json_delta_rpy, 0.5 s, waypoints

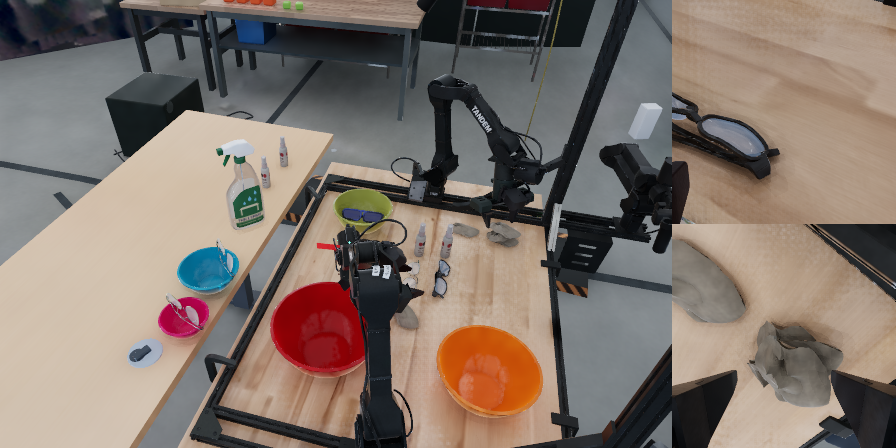R -209 -327 63, -13 20 -97, -83 -56 -1, 79. L 5 37 111, -79 -45 -42, -50 87 -1, 79. Camera -33 887 981, 21 -74 -64, -96 -27 0

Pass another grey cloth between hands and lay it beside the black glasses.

{"right": {"position": {"x": -2.7, "y": -1.9, "z": -12.9}, "rotation": {"roll": 0.1, "pitch": 0.0, "yaw": -0.2}, "grip": 0.92}, "left": {"position": {"x": 0.1, "y": -0.2, "z": -0.2}, "rotation": {"roll": 0.9, "pitch": 0.1, "yaw": 0.3}, "grip": 1.00}}
